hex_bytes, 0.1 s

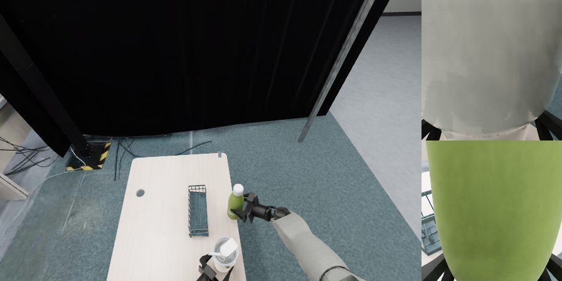R 119 921 418, -84 32 44, 47 1 88, 71. L 50 969 196, 68 10 73, 73 0 -68, 88. Base. Camera 1069, 0 75 66, 100 0 0

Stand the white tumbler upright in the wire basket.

800800800800800800AC78047F682580B7FC7FE788800800800
